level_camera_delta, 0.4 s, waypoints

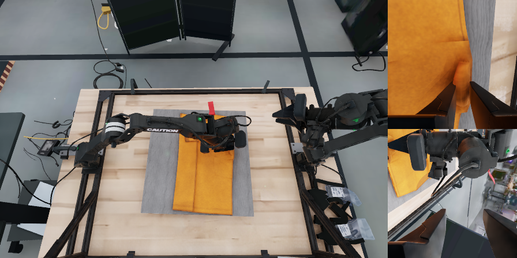R 247 563 295, -80 53 29, -55 -84 2, 33. L 139 809 284, 56 83 -3, 83 -56 -5, 12. Camera 926, -1 91 42, 100 1 0

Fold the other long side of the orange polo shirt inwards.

R495504499500499497501 L473468501499500466488
